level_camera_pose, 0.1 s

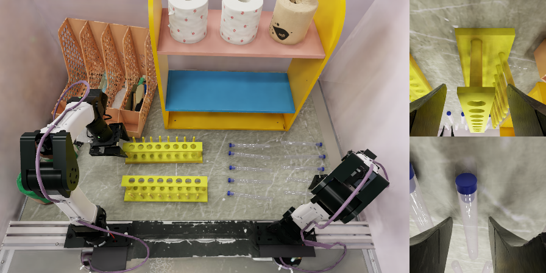R 433 929 334, -2 100 0, -5 0 -100, 39. L -257 863 472, 13 99 0, -3 1 100, 65. Camera 942, 3 85 52, 100 -4 0
R608732333498600500495500400039 L436716368513599500497501600065

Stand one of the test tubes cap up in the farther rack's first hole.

R608732333498600500495500400000 L436716368513599499497501600025
